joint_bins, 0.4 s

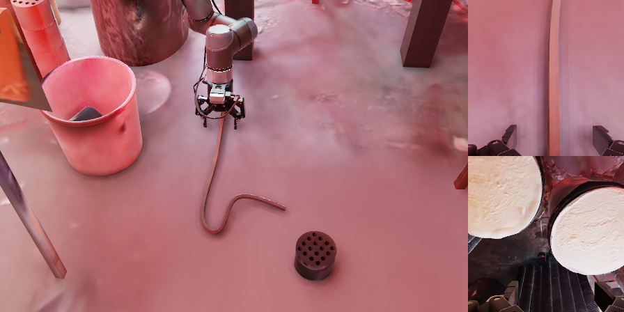R joints 44 -126 111 -95 -71 -41, 373 -379 1159, 46 -1 -89, 3 100 0, 88. L joints 241 42 66 -208 -84 -208, -379 335 14, -21 1 -98, 2 100 0, 88. Camera -1491 173 1205, 64 7 -76, 9 -100 -2

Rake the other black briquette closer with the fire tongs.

128 128 128 128 128 128 255 128 128 128 128 128 128 139
